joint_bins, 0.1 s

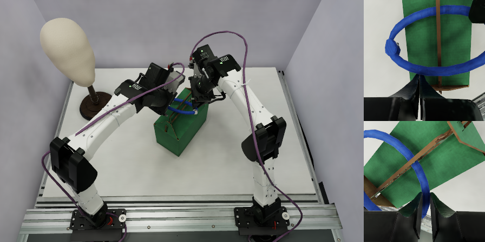R joints 28 121 131 -78 -8 18, 378 -62 216, 26 30 -92, 24 -94 -24, 12. L joints -36 100 100 -53 1 3, 352 53 224, 49 -36 -79, -62 -78 -3, 0. Camera -154 3 952, 53 -1 -85, -1 -100 1

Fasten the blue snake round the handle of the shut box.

127 122 117 137 129 128 0 127 122 125 125 124 125 0
